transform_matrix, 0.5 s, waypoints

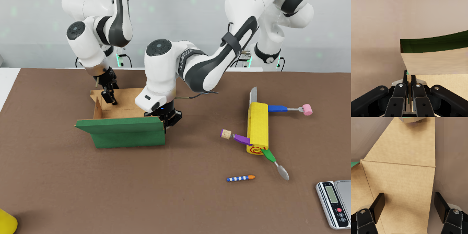R 315 -289 20, -2 20 -98, -100 -4 1, 78. L 518 -80 77, 11 1 -99, 5 -100 0, 6. Camera 1064 -33 896, -59 -1 -81, -1 100 0
right matrix: 0.041 -0.999 -0.017 0.315 -0.979 -0.043 0.202 -0.289 -0.202 0.008 -0.979 0.020; gripper: 0.078
left matrix: 0.993 0.049 0.112 0.518 0.048 -0.999 0.008 -0.080 0.112 -0.003 -0.994 0.077; gripper: 0.006

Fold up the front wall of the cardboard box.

right matrix: 0.050 -0.999 -0.015 0.317 -0.977 -0.052 0.208 -0.290 -0.208 0.004 -0.978 0.017
left matrix: 0.992 0.049 0.113 0.517 0.048 -0.999 0.009 -0.080 0.113 -0.004 -0.994 0.077; gripper: 0.000
